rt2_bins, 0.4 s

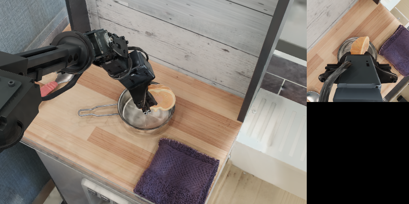R 337 7 61, 27 -29 -92, -71 -70 1, 27. Camera 22 -176 612, 47 25 -84, 47 -88 0

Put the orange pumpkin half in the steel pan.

0 127 129 109 128 127 129 255
